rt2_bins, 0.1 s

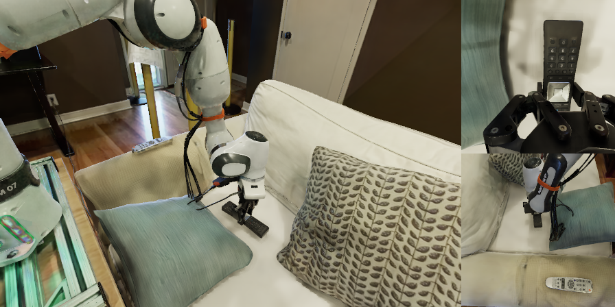R 543 -120 182, -3 -1 -100, 99 17 -4, 47. Camera 114 -491 843, 56 61 -56, 76 -65 5

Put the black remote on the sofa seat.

0 128 128 127 128 128 127 235
